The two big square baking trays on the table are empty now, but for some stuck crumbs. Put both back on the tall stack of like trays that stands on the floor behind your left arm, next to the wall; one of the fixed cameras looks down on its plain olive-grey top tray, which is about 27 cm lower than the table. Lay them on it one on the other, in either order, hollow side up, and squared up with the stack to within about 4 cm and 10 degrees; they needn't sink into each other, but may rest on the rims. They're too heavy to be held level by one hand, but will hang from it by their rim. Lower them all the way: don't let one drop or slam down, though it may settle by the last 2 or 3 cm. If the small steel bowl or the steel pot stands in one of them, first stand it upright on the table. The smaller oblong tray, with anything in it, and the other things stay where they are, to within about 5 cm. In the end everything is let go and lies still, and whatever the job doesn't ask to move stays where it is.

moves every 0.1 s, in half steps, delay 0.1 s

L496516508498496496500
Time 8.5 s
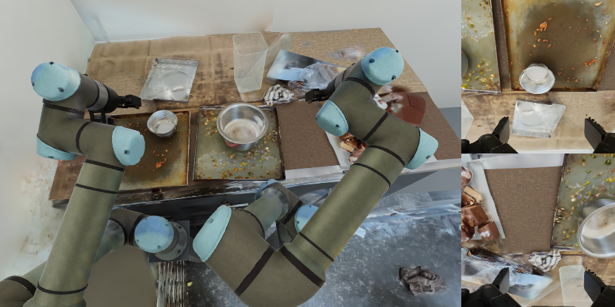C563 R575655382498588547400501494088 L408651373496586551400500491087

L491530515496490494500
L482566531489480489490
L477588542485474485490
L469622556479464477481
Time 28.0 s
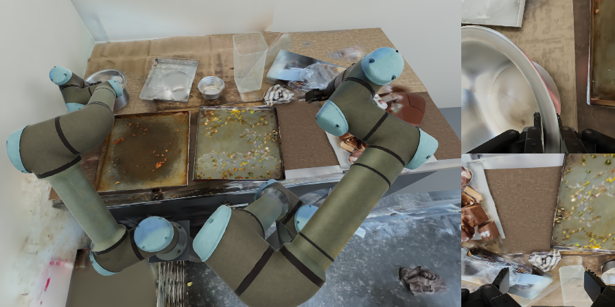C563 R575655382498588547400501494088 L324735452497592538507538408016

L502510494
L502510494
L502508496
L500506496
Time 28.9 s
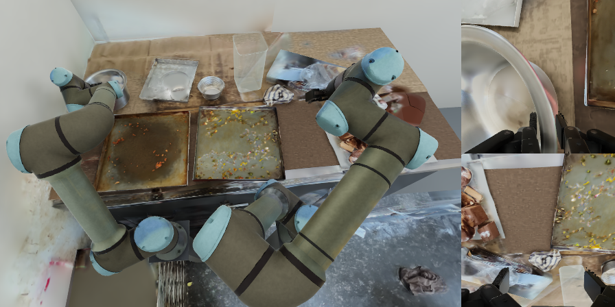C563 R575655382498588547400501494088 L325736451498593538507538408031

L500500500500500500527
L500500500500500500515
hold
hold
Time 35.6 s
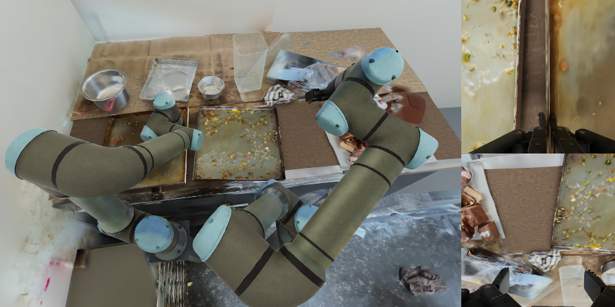C563 R575655382498588547400501494088 L440743392511599500401511494005

L494350502504500462495
L492352502504500462496
L488352503504500462496
L484352501504500460496
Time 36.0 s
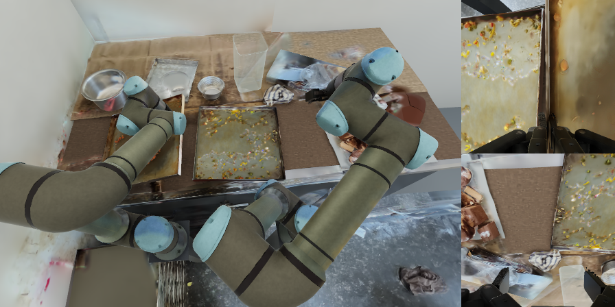C563 R575655382498588547400501494088 L438718392534594502406534494005

L482352501503500458496
L478352499503500458496
L472354502505500454496
L468352500505500452496
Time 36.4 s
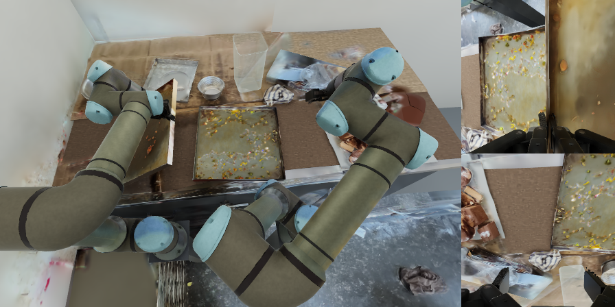C563 R575655382498588547400501494088 L435691392558582503419558494005

L462358500505500448496
L456362499505500444496
L454390501505498446496
L458410501505498452497
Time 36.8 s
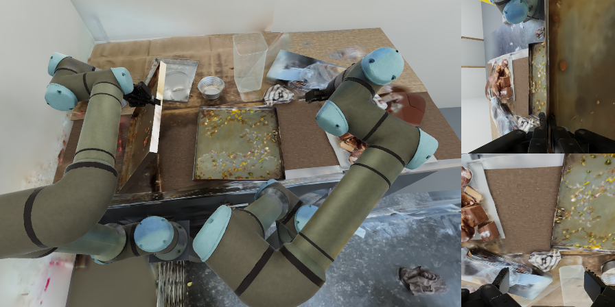C563 R575655382498588547400501494088 L427666391581558505442581496004

L466440496502498466496
L467452492503500476496
L458452475503496482496
L446440461503492482497
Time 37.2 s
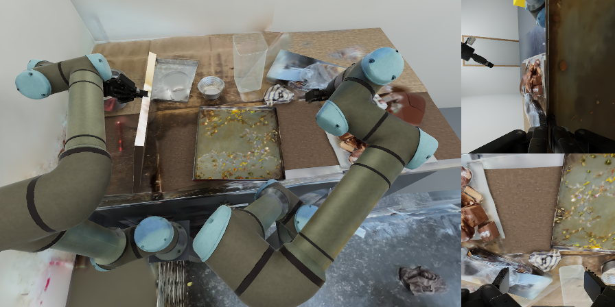C563 R575655382498588547400501494088 L421655390592539506461592497004

L424426437503484484497
L413422423503478490497
L408434401502474496496
L411446389502472500495
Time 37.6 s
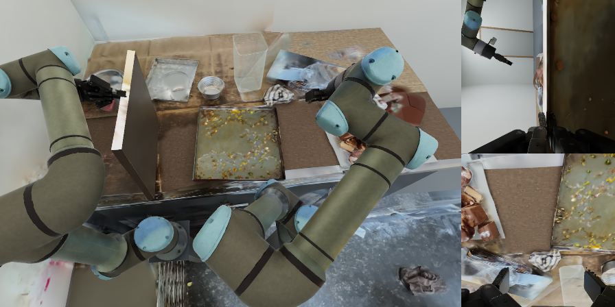C563 R575655382498588547400501494088 L407643378594531516470595494005

L416468377502470500496
L420480373502466500496
L424494368500464500496
L424498368500462500497
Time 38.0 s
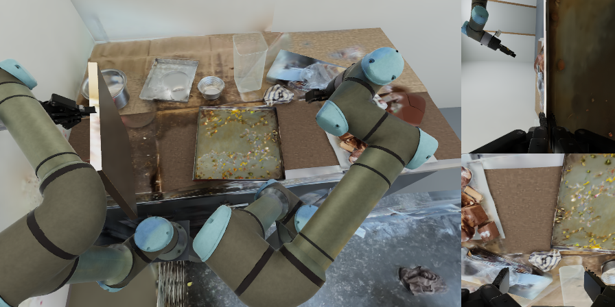C563 R575655382498588547400501494088 L392637355589531534472595488004

L426502366502458500497
L428502368502456500497
L432506364500454500497
L434510364500452500497
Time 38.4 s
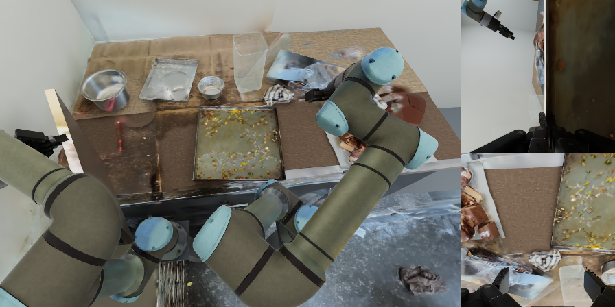C563 R575655382498588547400501494088 L378638331577530556476595482004

L441520361500452500497
L447524361500452502497
L455532356500454502497
L457538358500456500497
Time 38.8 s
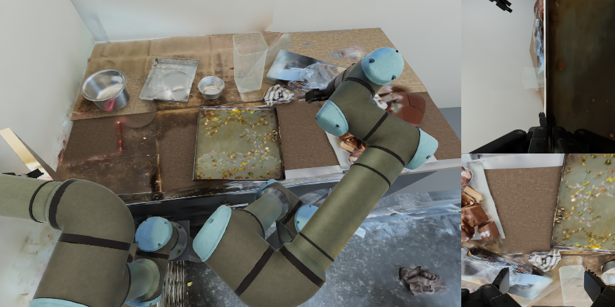C563 R575655382498588547400501494088 L368641305556531577482595475004

L465546358502458500497
L469550358500458500497
L477556359500460500497
L481560359500460500497
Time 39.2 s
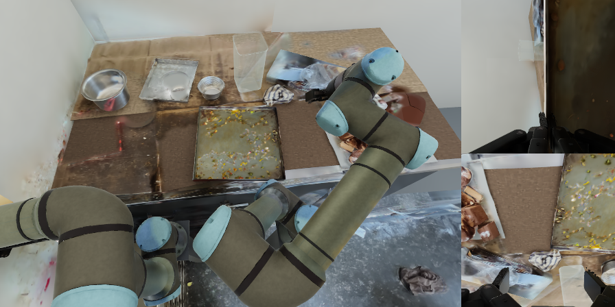C563 R575655382498588547400501494088 L361650279534531589489595471004

L491566360500464500497
L494568362500464500497
L500572364500468500497
L500574364502468500497
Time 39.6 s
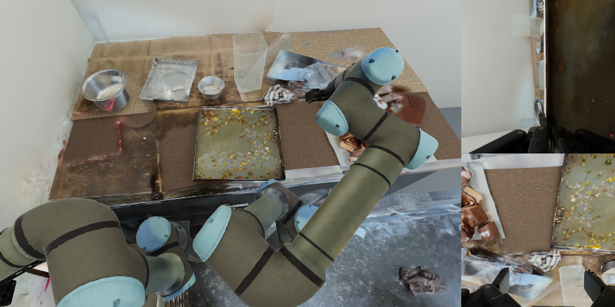C563 R575655382498588547400501494088 L360662253513531594496595469004

L502574364500470502497
L500572362500472500497
L500572364500478502497
L501574362500482500497
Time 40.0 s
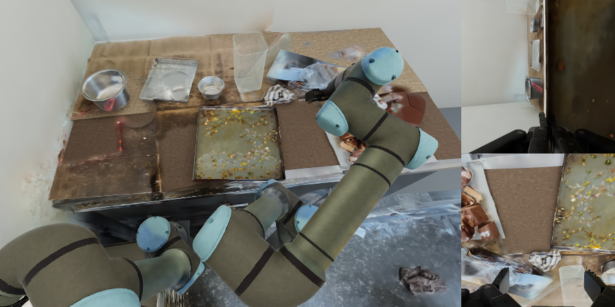C563 R575655382498588547400501494088 L360675229495531595502595469004

L502574364500488500497
L504572364500494500497
L502576366
L502580368
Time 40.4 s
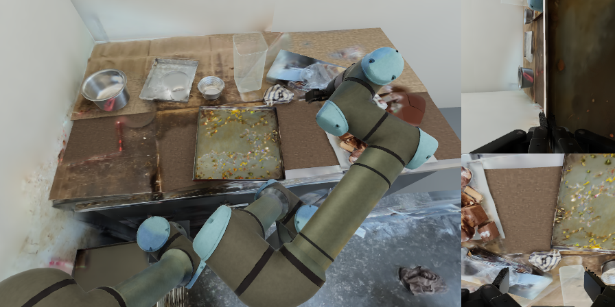C563 R575655382498588547400501494088 L360689203489531595504595470004

L497596388
L494610404
L490614438
L487608459
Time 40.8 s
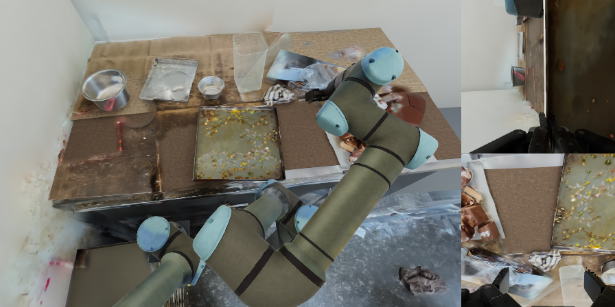C563 R575655382498588547400501494088 L360707184489530595504595470004

L489578485
L491556491
L496524498
L498512498
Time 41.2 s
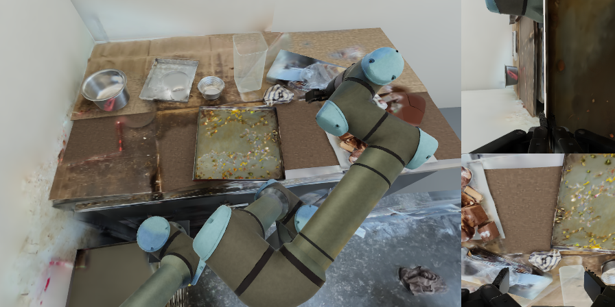C563 R575655382498588547400501494088 L358721180489530595504595470004

hold
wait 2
L497500514496498500497
L496502528494498498497
L492506563488500499497
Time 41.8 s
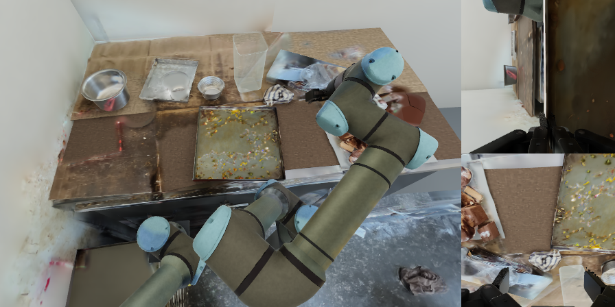C563 R575655382498588547400501494088 L358722181488531594504595469004

L487510581484500499497
L486518603480500497497
L484522605478500497497
L487530609478500497497
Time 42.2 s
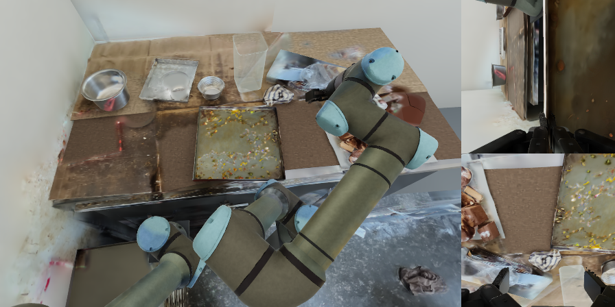C563 R575655382498588547400501494088 L357724194488539591505592461004

L485534607478500497497
L485544607474500498497
L485550609470500498497
L485558609468500498497
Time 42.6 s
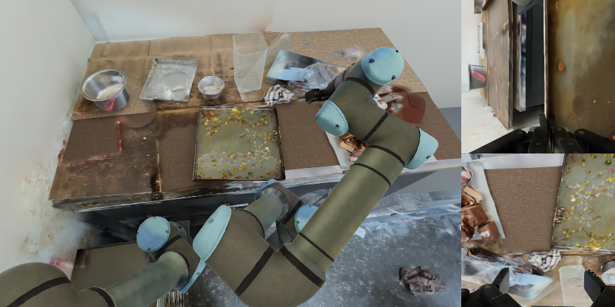C563 R575655382498588547400501494088 L354733216490555583507584446004

L487564607468500496497
L486572601468500496497
L488576597466500496497
L487580589466500496497
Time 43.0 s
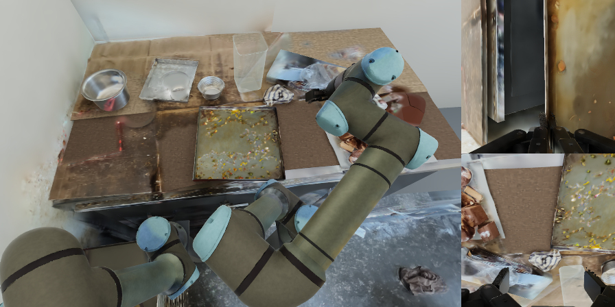C563 R575655382498588547400501494088 L352745235492571570509570429004

L489584587468500496497
L489590579468500496497
L489594577468500496497
L490602571468500496497
